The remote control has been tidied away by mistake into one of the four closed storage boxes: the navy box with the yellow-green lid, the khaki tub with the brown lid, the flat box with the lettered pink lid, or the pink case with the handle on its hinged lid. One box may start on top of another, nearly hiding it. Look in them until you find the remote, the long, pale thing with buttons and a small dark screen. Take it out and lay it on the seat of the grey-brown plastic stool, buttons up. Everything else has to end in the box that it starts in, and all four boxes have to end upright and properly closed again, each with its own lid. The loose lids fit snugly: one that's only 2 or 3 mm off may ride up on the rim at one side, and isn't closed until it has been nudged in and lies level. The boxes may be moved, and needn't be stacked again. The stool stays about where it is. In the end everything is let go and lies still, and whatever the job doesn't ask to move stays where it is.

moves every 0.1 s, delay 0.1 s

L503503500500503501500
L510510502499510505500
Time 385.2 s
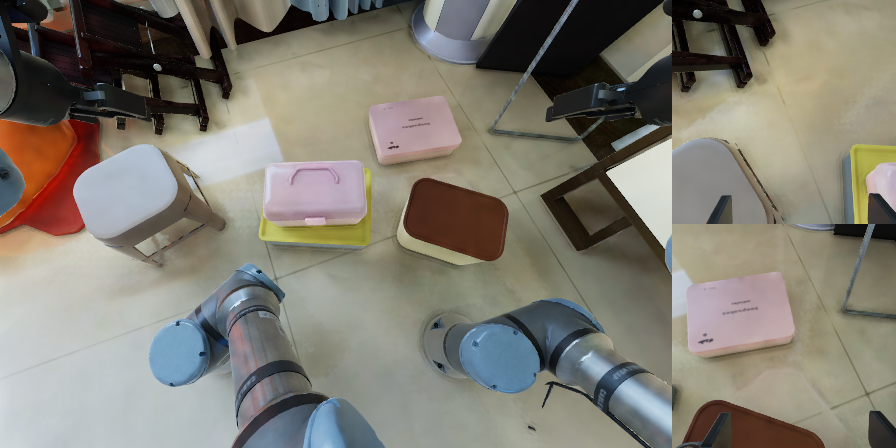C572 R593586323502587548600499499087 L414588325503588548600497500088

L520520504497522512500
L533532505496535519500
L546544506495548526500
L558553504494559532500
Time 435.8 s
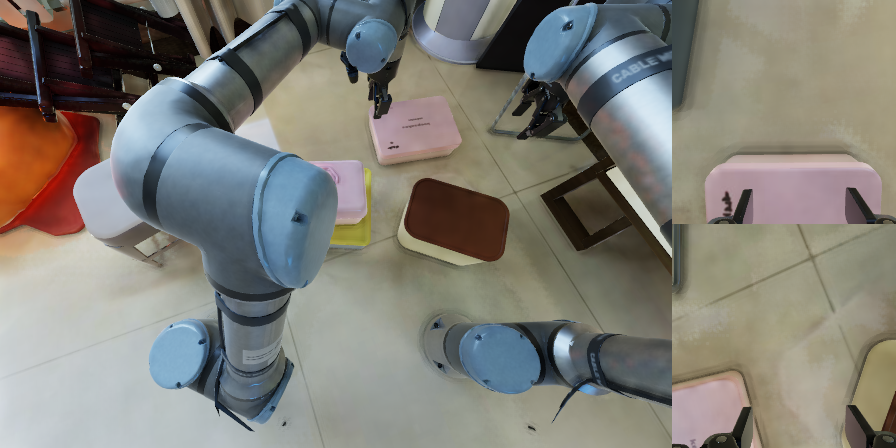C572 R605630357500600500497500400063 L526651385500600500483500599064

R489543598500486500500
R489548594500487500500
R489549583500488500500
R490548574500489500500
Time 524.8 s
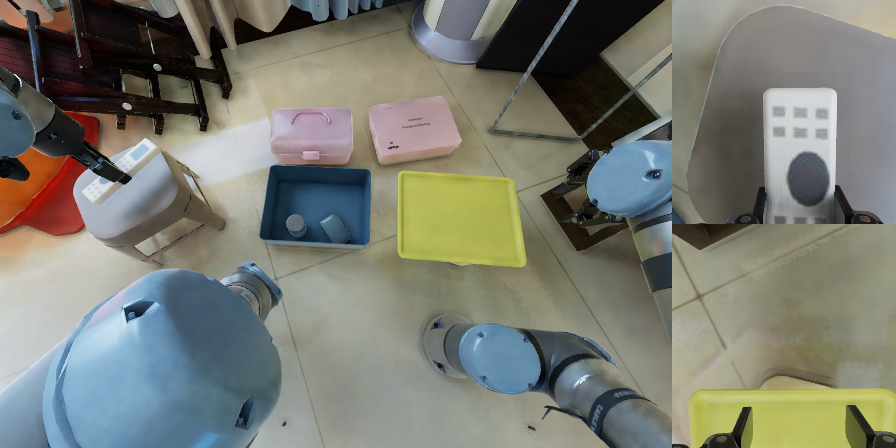C572 R617629302500600500492500400063 L378627318500600500419500559044

L482502494500495500490
L491501497
L495501499
L497501500
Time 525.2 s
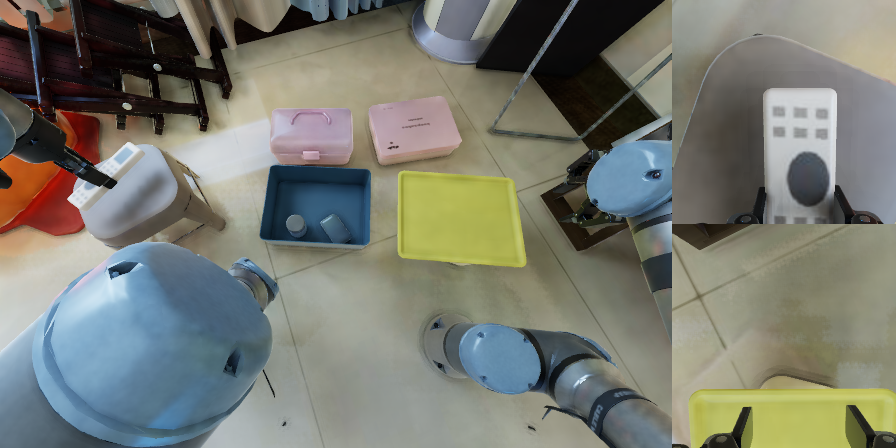C572 R617629302500600500492500400063 L374627316500600500417500555044

hold
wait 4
L502503499
L502506498
L502508498
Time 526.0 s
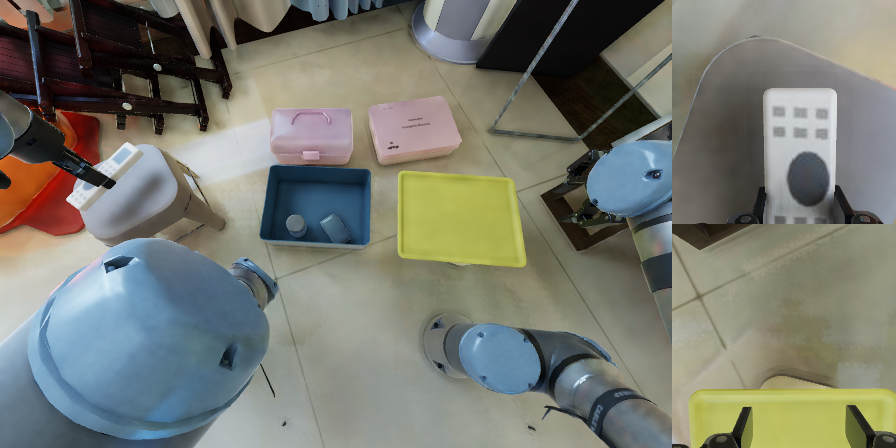C572 R617629302500600500492500400063 L373628316500600500416500555044

L502510497
L502510498
L502510498
L501509498
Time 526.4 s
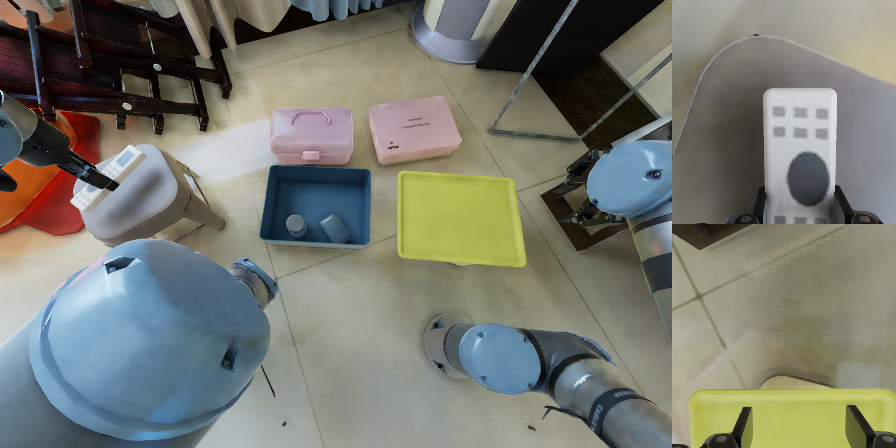C572 R617629302500600500492500400063 L374630316500600500417500555044

L501508498
L501508498
L501507498
L501506498
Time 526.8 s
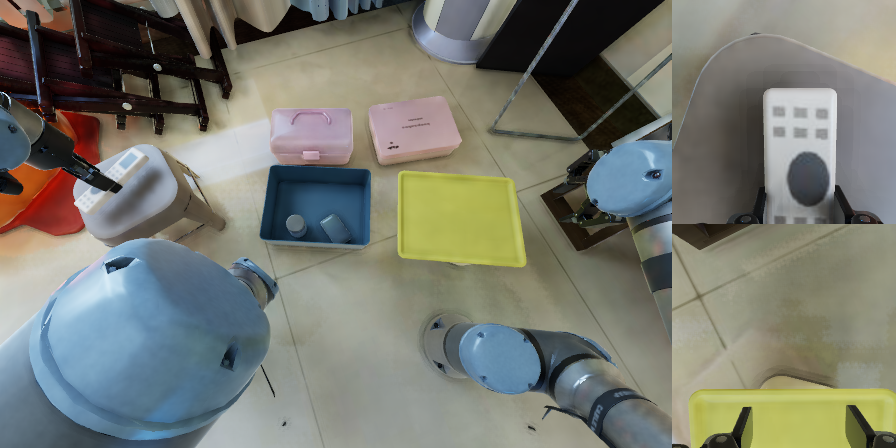C572 R617629302500600500492500400063 L374632316500600500417500555044

L501506498
L501505498
L501504499
L501504499
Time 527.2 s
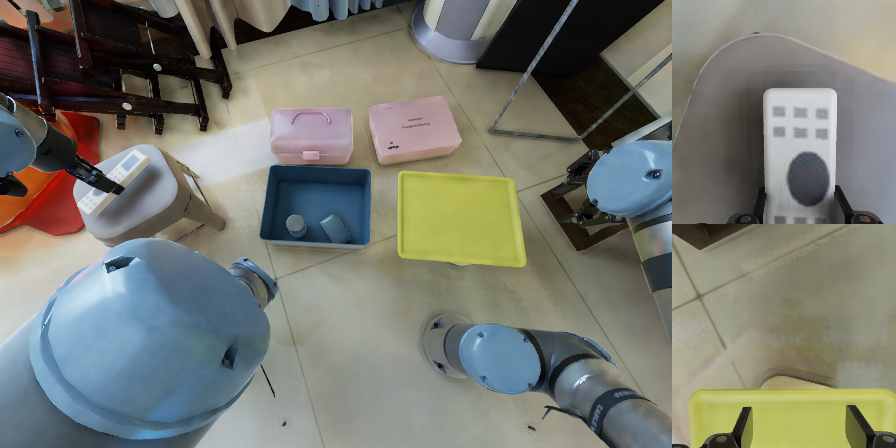C572 R617629302500600500492500400063 L374633315500600500417500555044

L501504499
L501504499
L501505499
L501505499
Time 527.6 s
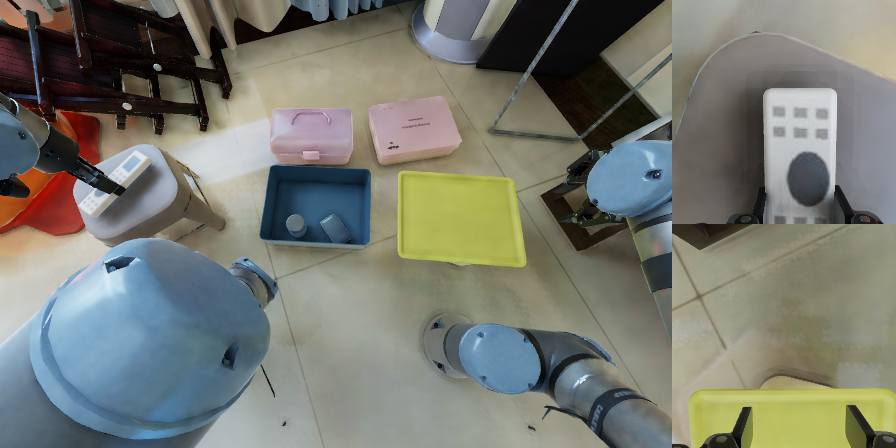C572 R617629302500600500492500400063 L374634315500600500417500555044

L500505499
L500505500
L500505500
L500505500
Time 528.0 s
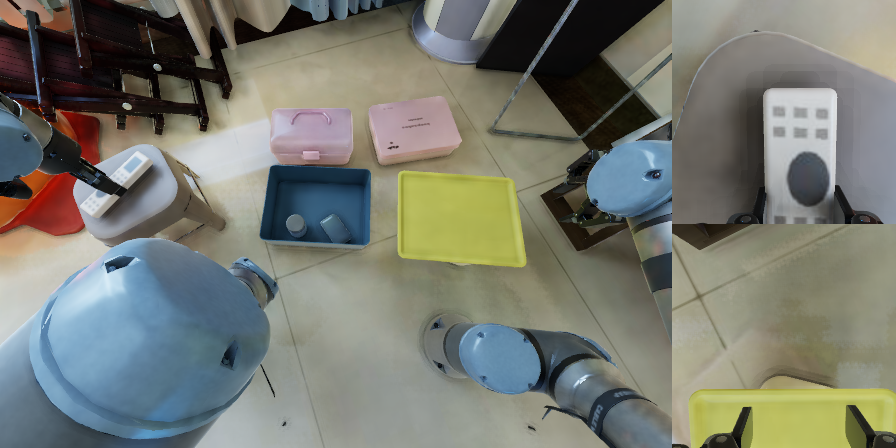C572 R617629302500600500492500400063 L374635315500600500417500555044

L501503499
L501503499
L501502499
hold
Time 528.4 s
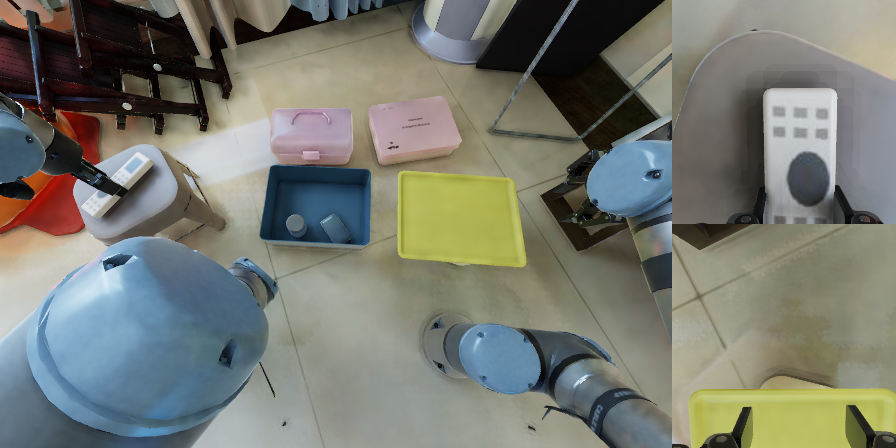C572 R617629302500600500492500400063 L374636315500600500417500555044

hold
L500500500500500500520
L500500500500500500520
L500499500500500500520
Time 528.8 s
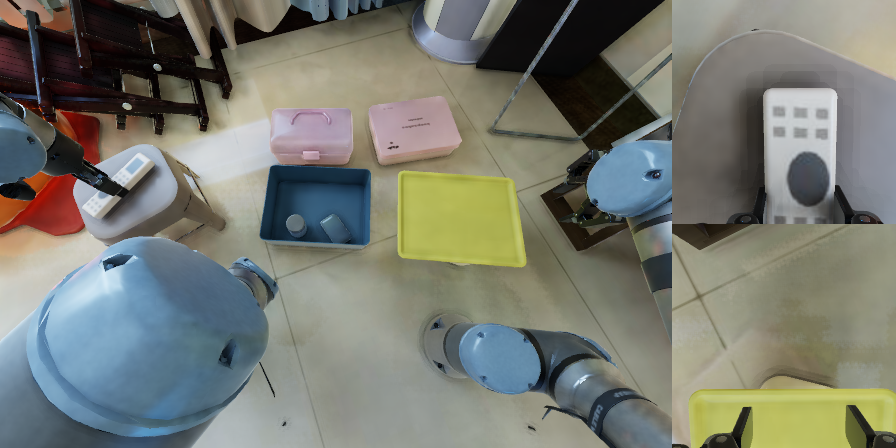C572 R617629302500600500492500400063 L374636315500600500417500555044

L500499500500500500520
L500499500500500500517
hold
hold
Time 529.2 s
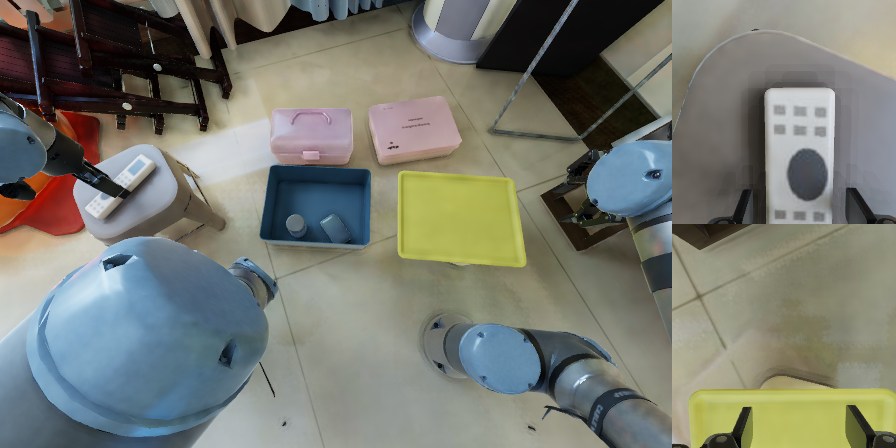C572 R617629302500600500492500400063 L374636315500600500417500555064

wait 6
L500495500
L500489500
L500483500
L500479500
L500482500
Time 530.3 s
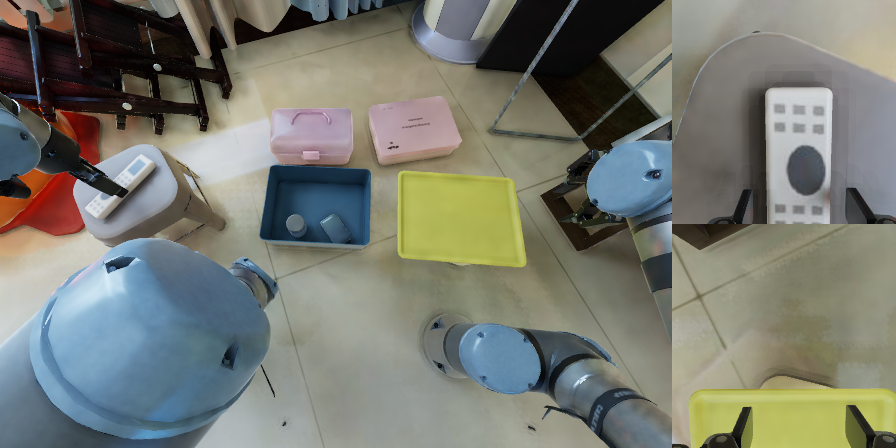C572 R617629302500600500492500400063 L374633315500600500417500555064

L500481500
L500480500
L500478500
L500477500
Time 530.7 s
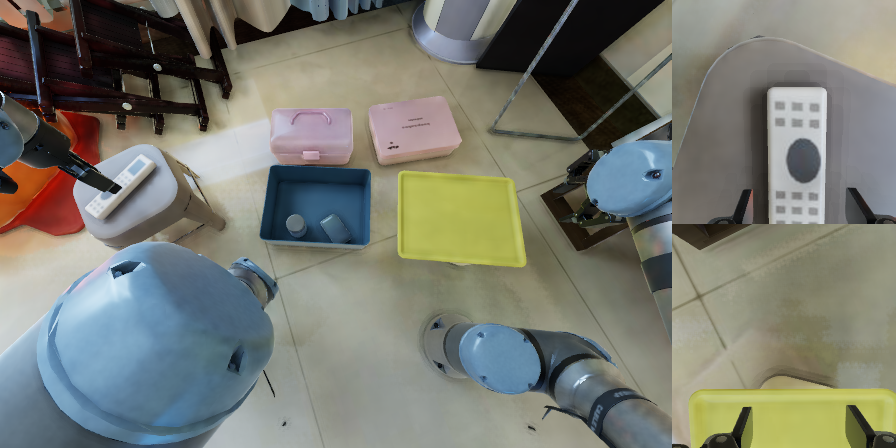C572 R617629302500600500492500400063 L374628315500600500417500555064

L500481500
L500486500
L500492500
L500496500
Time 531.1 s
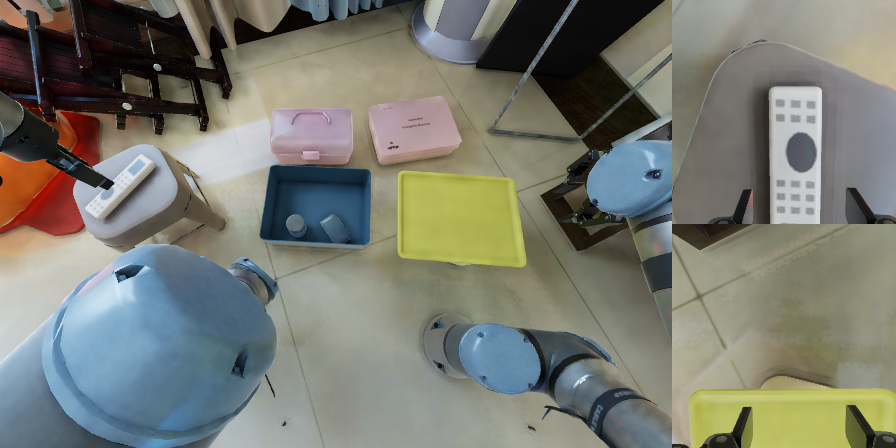C572 R617629302500600500492500400063 L374624315500600500417500555064

L500498500
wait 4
L502500502
L509500508500503500500
L519500517500506500500
L533500528500509500500
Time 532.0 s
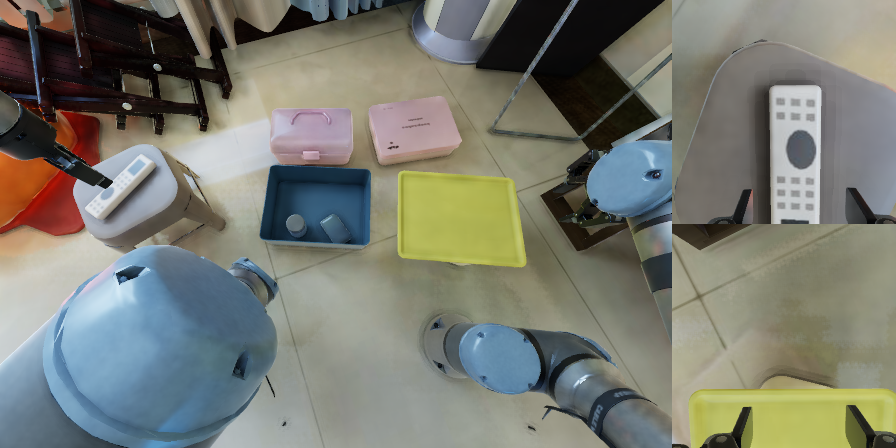C572 R617629302500600500492500400063 L375623316500600500417500556064

L549501539500513500500
L566501548500516500500
L583501554500519500500
L601502557500522500500
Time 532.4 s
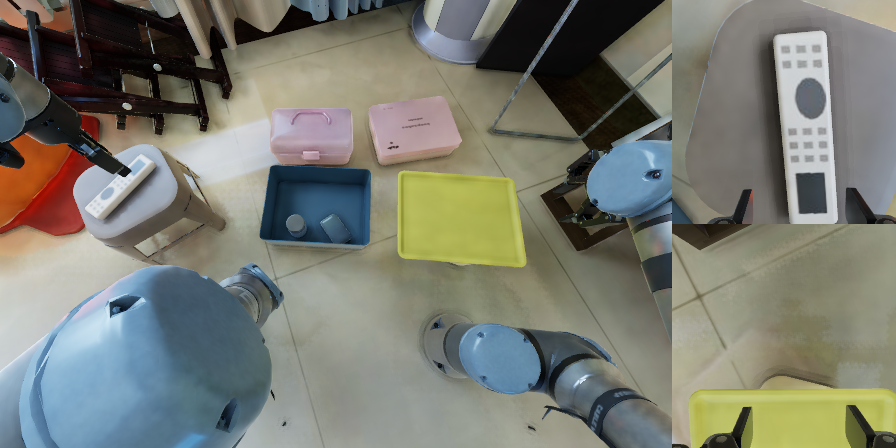C572 R617629302500600500492500400063 L387623326500600500424500565064

L618502556500525500500
L596502542500520500500
L608503537500522500500
L622504530500523500500
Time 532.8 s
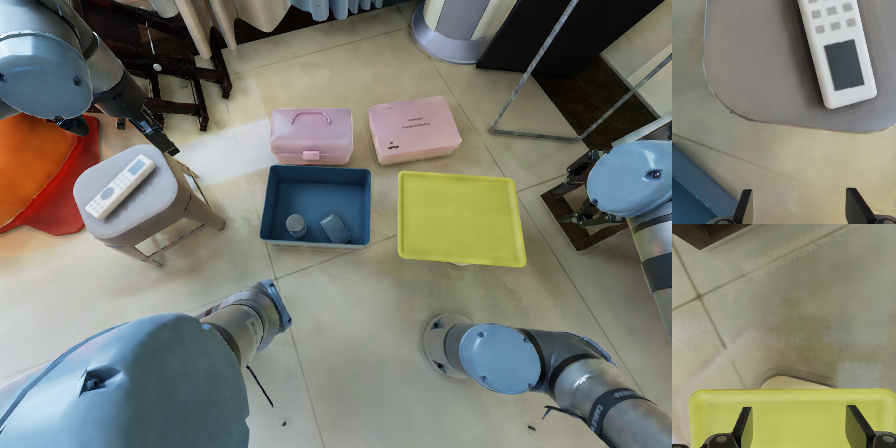C572 R617629302500600500492500400063 L412624338500600500437500578064

L599503522500518500500
L617504516500521500500
L632505507500523500500
L608504503500519500500
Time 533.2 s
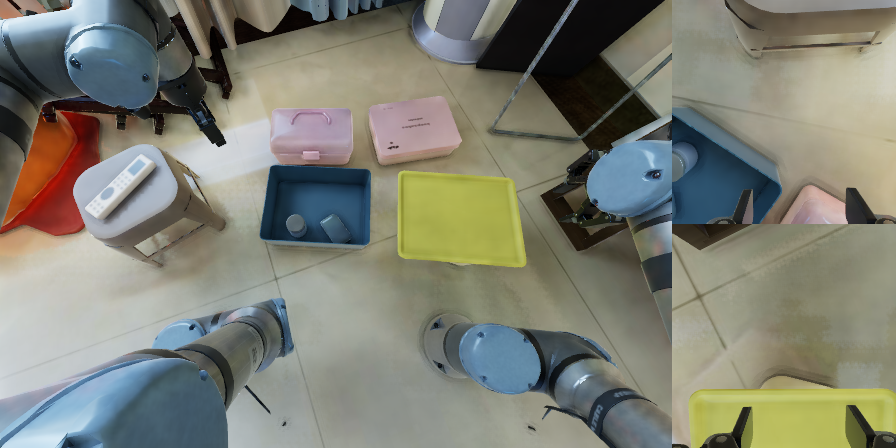C572 R617629302500600500492500400063 L439624344500600500451500587064

L624505494500521500500
L635506482500523500500
L609505482500519500500
L620506471500521500500
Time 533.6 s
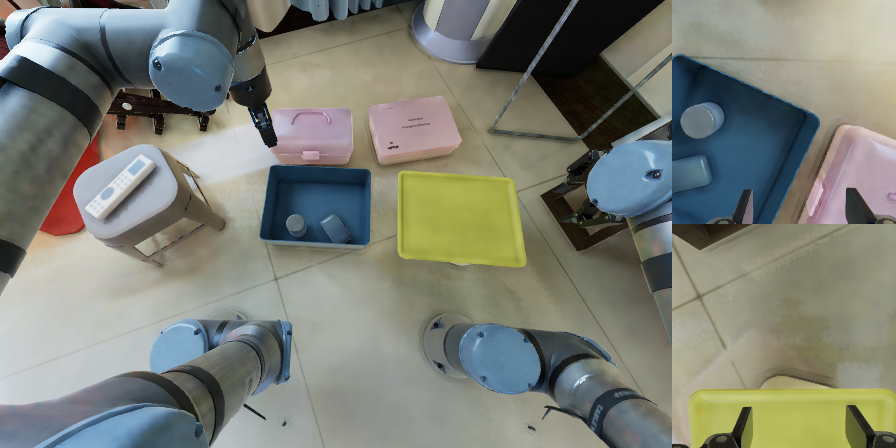C572 R617629302500600500492500400063 L469625342500600500468500595064

L625507459500522500500
L600506464500517500500
L606506454500518500500
L605507445500518500500
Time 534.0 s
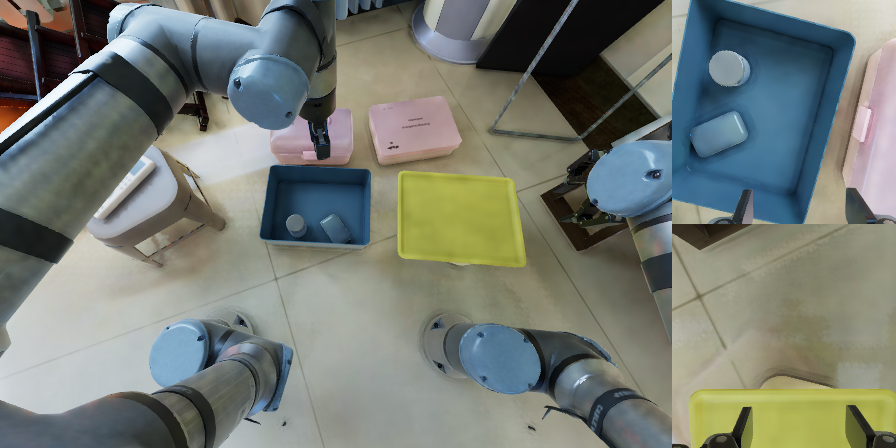C572 R617629302500600500492500400063 L496626334500600500484500599064

L607507437500519500500
L602508432500519500500
L590507434500517500500
L573506442500514500500
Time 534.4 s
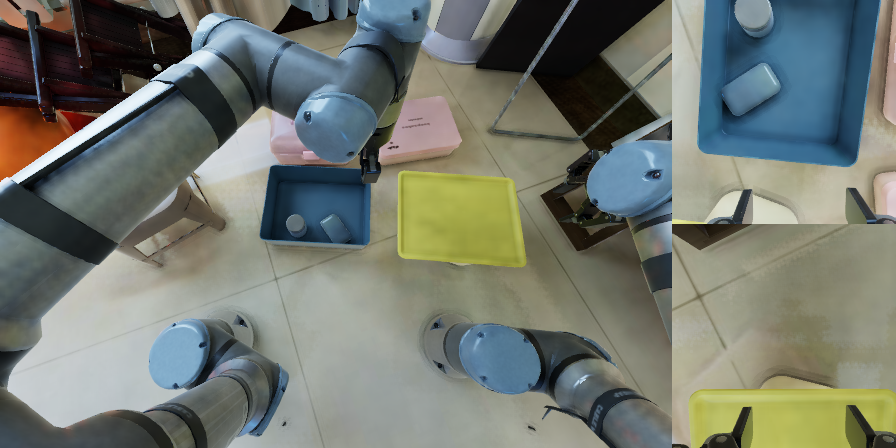C572 R617629302500600500492500400063 L521628320500600500499500600064

L552505455500510500500
L533504470500507500500
L519503483500504500500
L510502491
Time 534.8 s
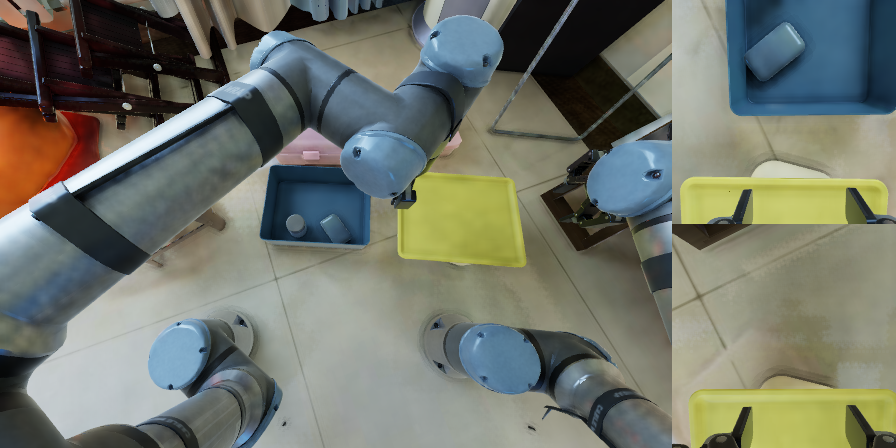C572 R617629302500600500492500400063 L532629309500600500507500600064

L505501496
L503501498
L502501499
hold
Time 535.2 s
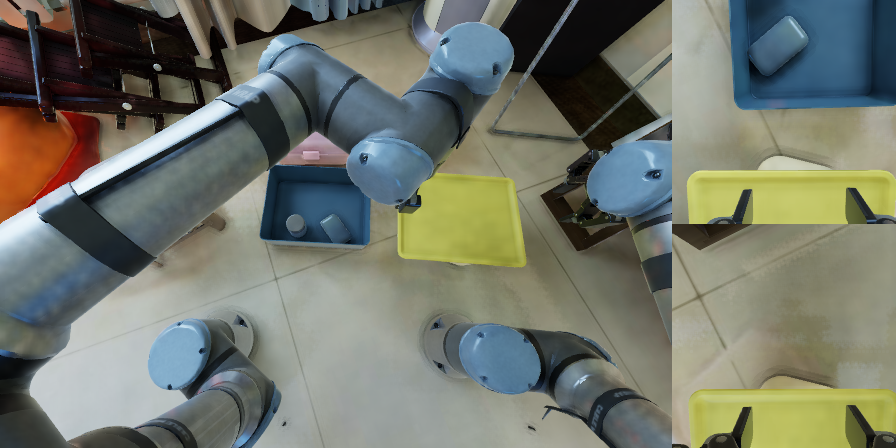C572 R617629302500600500492500400063 L534629308500600500508500600064

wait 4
R500506500 L500506500
R500512500 L500512500
R500513499 L499513500
R500517499 L499518500
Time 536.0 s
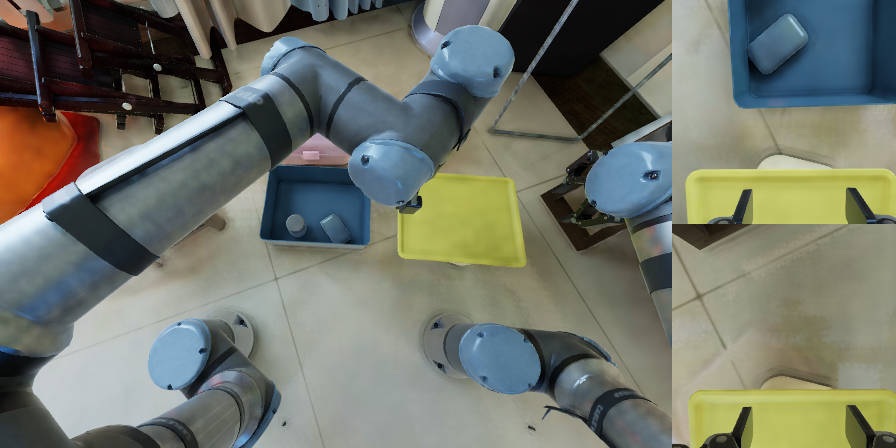C572 R617630302500600500492500400063 L534630309500600500508500600064

R500519499 L499520500
R500521500 L499522500
R500522500 L499522500
R500521500 L499521499
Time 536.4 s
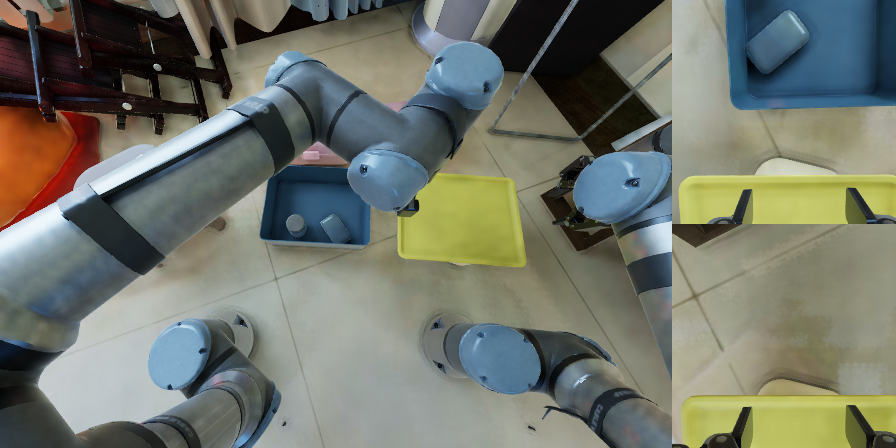C572 R617635302500600500492500400063 L534635309500600500508500600064

R500520500 L499520499
R500518499 L499519499
R500517499 L499517500
R500515499 L499516500
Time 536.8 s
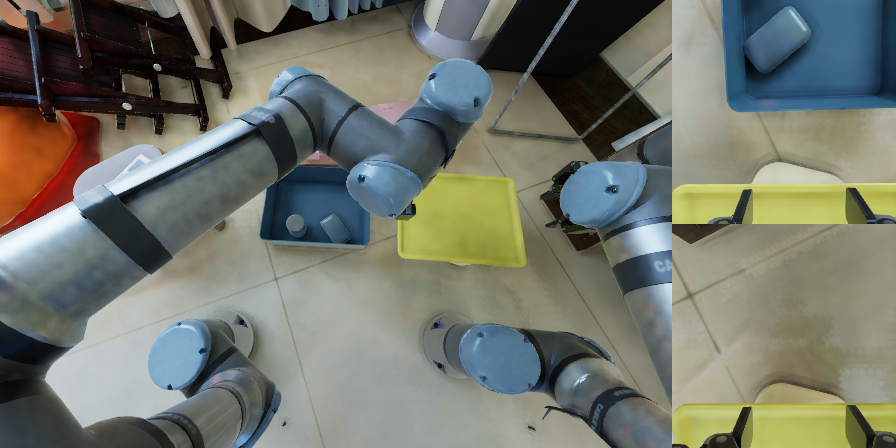C572 R617639302500600500492500400063 L534640308500600500508500600064

R500514500 L499514500
R500512500 L499513500
R500511500 L499512500
R500510500 L499511500
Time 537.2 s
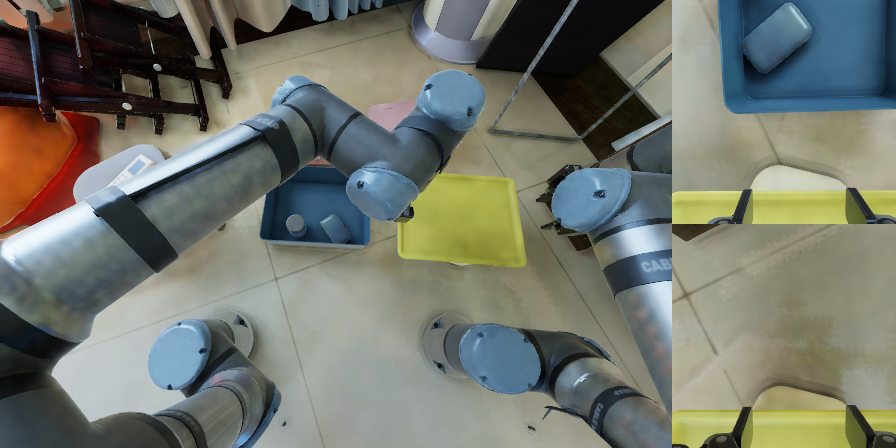C572 R617642302500600500492500400063 L534643308500600500508500600064

R500509500 L499510500
R500509499 L499509500
R500507499 L499507500
R500507499 L499506500
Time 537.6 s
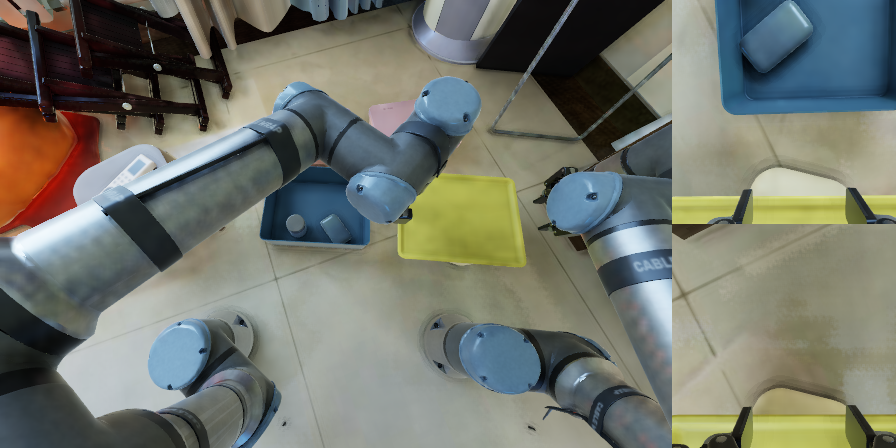C572 R617645302500600500492500400063 L534645309500600500508500600064

R500506500 L499506500
R500506500 L499506500
R500505500 L499505499
R500505500 L499505499
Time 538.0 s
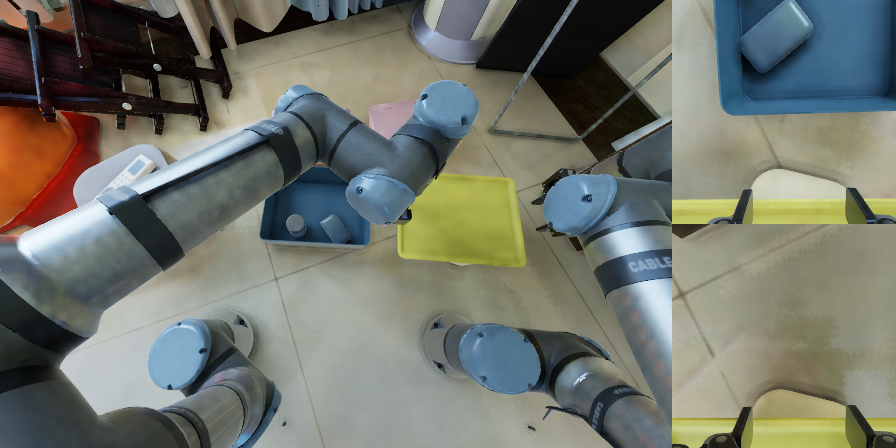C572 R617646302500600500492500400063 L534646309500600500508500600064

R500505500 L499505499
R500505500 L499505500
R500505499 L499505500
R500505499 L499505500
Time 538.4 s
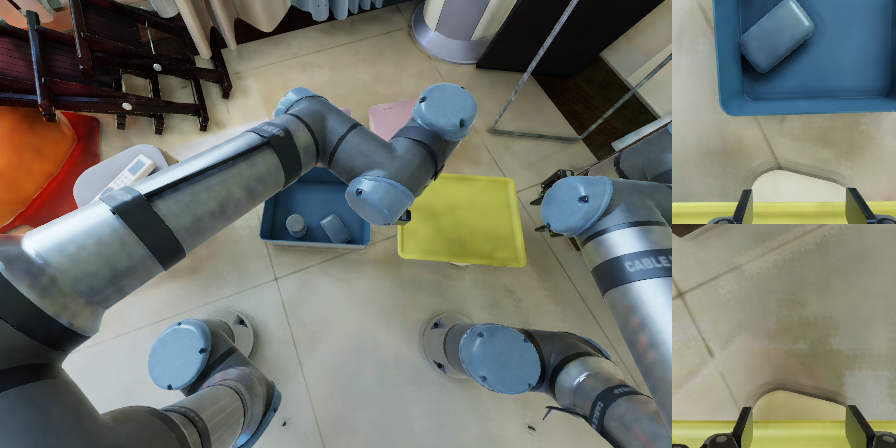C572 R617647302500600500492500400063 L534647308500600500508500600064

R500505499 L499505500
R500505500 L499505500
R500505500 L499505500
R500504500 L499505500
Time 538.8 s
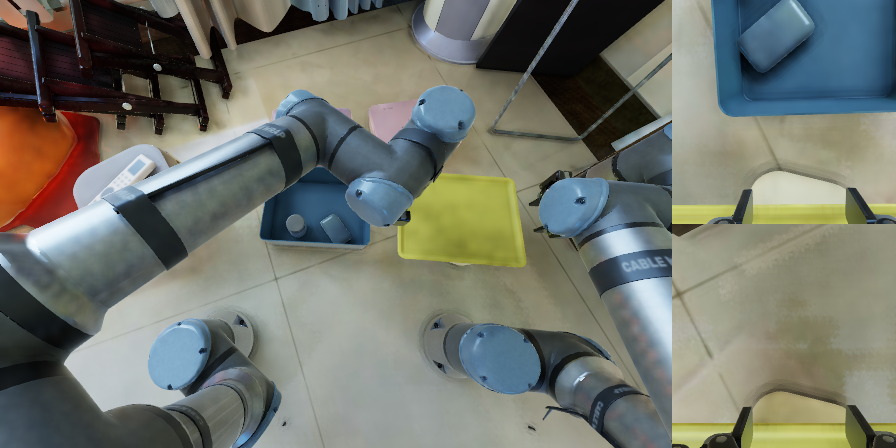C572 R617648302500600500492500400063 L534648309500600500508500600064

R500503500 L499504499
R500502500 L499503499
L499502499
hold
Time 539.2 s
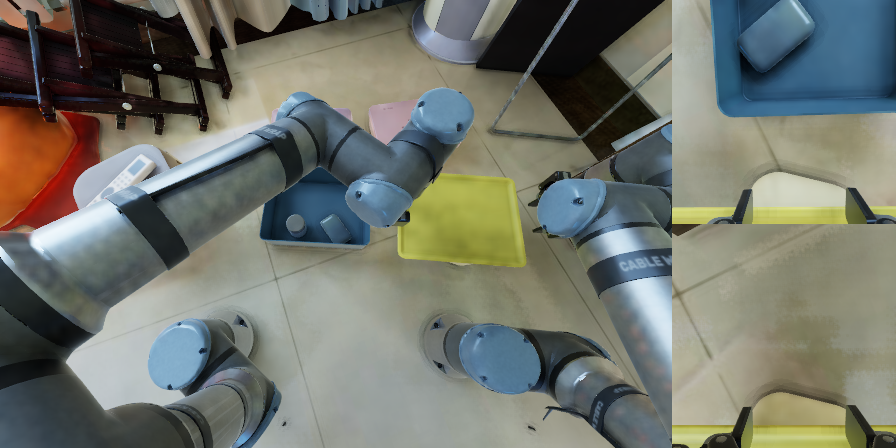C572 R617649302500600500492500400063 L534649308500600500508500600064

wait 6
R500504500 L500504501
R500508500 L500508501
R500513500 L500513501
R500517500 L500517501
R500519500 L500519500
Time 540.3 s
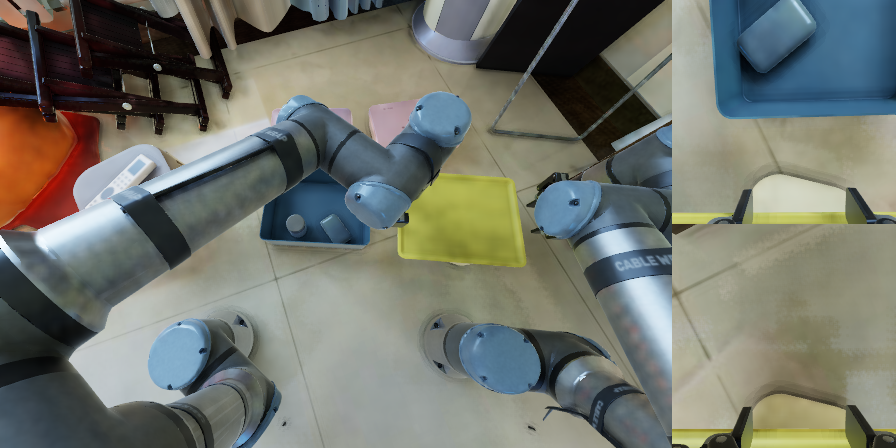C572 R617651302500600500492500400063 L534651308500600500508500600064

R500520500 L500520500
R500517500 L501517500
R499514500 L502514500
R496509500 L504509500
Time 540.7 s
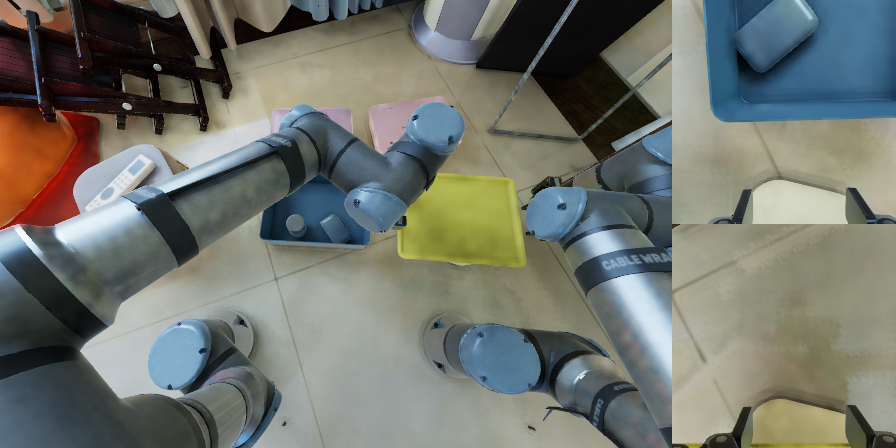C572 R617655302500600500492500400063 L534655308500600500508500600064

R494505500 L507505499
R493502500 L507503499
R493501501 L508501499
R495499501 L506499500
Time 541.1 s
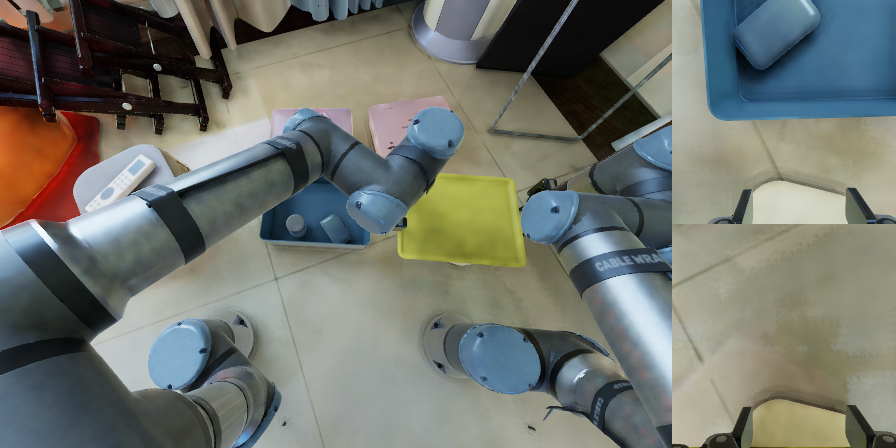C572 R616656302500600500492500400063 L535657308500600500508500600064

R496499500 L504499500
R498495500 L503495500
R498492500 L503491500
R498486500 L503485500
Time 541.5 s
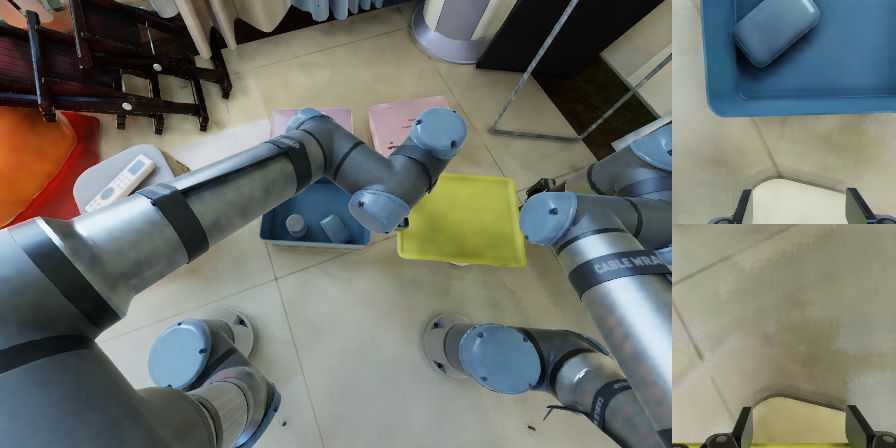C572 R616656301501600500492500400063 L535657308500600500508500600064

R498481501 L503480500
R498478501 L503476500
R498481501 L503479500
R493484502 L497482501
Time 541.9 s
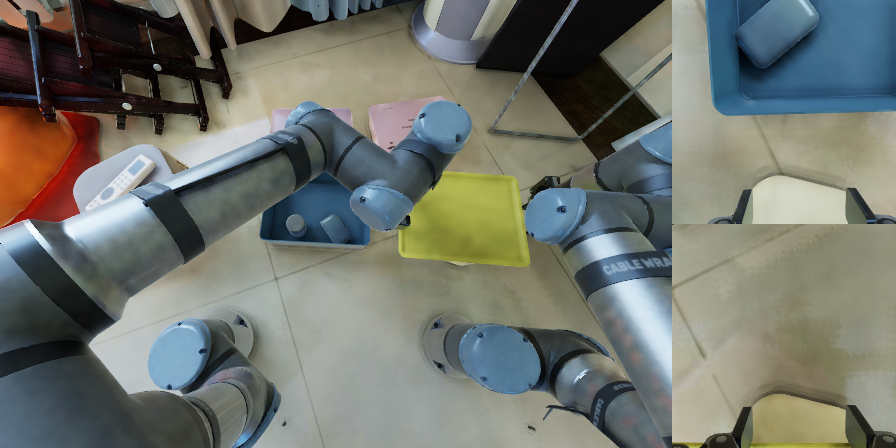C572 R616652302501600500492500400063 L535653308499600500508500600064

R487486503 L492484502
R482487504 L487486503
R480488505 L484487504
R477491505 L482490504
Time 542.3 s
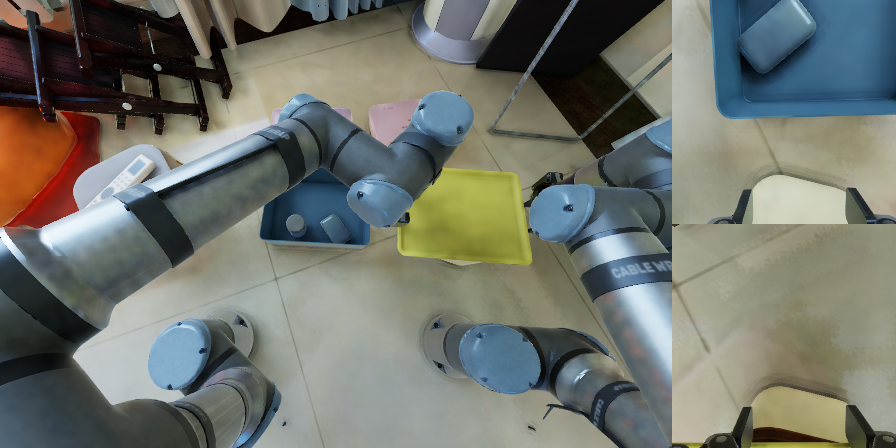C572 R613649302501600500492500400063 L533649309499600500508500600064

R476493505 L480492504
R475495505 L479494504
R474496505 L478495504
R474497505 L479496504
